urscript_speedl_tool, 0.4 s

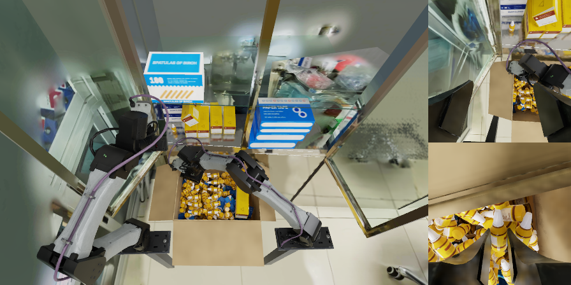R -91 1094 494, -31 95 7, 25 1 97, 22. L -217 650 448, -2 56 83, 100 2 1, 87. Camera 958, 0 83 55, 100 0 0

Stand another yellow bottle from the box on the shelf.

speedl(in_tool([0.058, -0.008, -0.139, -0.17, 0.32, 0.01]), a=5) # right
rq_move(232) # right
speedl(in_tool([0.000, 0.000, 0.000, 0.00, 0.00, 0.00]), a=5) # left
rq_move(0) # left
